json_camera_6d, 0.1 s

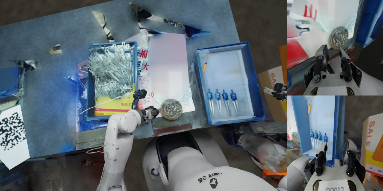R 579 -29 733, -32 -34 89, 95 -13 29, 51. L 69 77 824, 64 -14 76, 74 -15 -66, 33. Camera 896, -9 -12 -99
{"right": {"position": [0.579, -0.029, 0.733], "rotation": [-0.019, -0.931, -0.365, 0.948, -0.132, 0.288], "gripper": 0.051}, "left": {"position": [0.069, 0.077, 0.824], "rotation": [-0.209, -0.978, -0.005, 0.739, -0.155, -0.656], "gripper": 0.033}}

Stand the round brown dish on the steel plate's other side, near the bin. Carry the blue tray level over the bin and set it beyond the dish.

{"right": {"position": [0.571, -0.039, 0.757], "rotation": [-0.020, -0.932, -0.361, 0.949, -0.131, 0.286], "gripper": 0.050}, "left": {"position": [0.082, 0.076, 0.841], "rotation": [-0.203, -0.979, -0.006, 0.737, -0.149, -0.659], "gripper": 0.027}}
